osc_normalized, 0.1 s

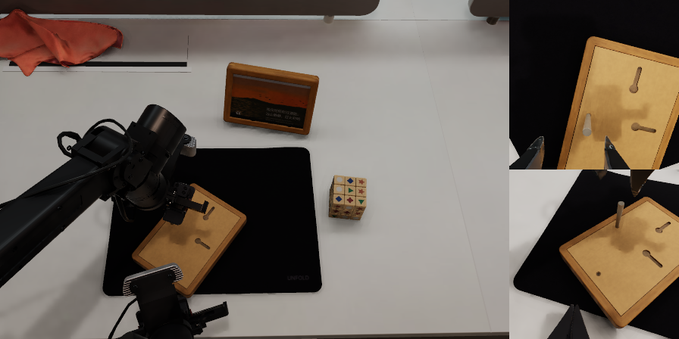R 234 90 81, 79 26 -56, 30 -95 -1, 0. L 379 95 98, 24 -9 -97, -36 -93 0, 43. Camera 3 -23 857, 50 -4 -87, -2 -100 3

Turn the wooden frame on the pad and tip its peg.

[-0.003, 0.001, -0.006, 0.001, -0.004, 0.005, 1.00, -0.002, -0.018, 0.000, 0.000, 0.000, 0.000, 0.04]
